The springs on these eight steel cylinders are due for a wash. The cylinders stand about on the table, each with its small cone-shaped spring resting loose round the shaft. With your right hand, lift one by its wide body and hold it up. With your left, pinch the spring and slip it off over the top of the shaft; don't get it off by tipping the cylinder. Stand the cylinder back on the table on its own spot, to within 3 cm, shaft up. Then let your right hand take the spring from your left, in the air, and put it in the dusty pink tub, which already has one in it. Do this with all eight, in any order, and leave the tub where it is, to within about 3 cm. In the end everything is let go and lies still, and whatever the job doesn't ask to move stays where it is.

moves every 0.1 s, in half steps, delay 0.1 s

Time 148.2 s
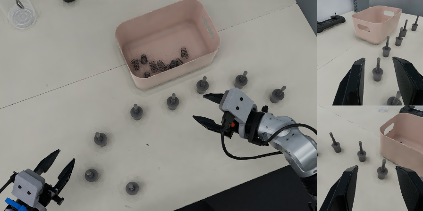C572 R519698313418540540545501590047e582686257 L452698287551518584586498449033e433680202

hold
hold
hold
hold
hold
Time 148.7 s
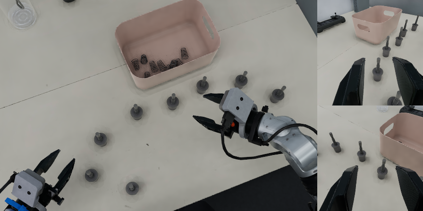C572 R519698313418540540545502589047e582686257 L452698287551518584586498449033e433680202

hold
hold
hold
hold
hold
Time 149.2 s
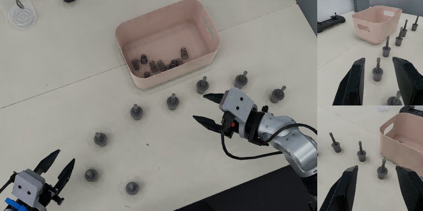C572 R519698313418540540545502589047e582686257 L452698287551518584586498449033e433680202

done
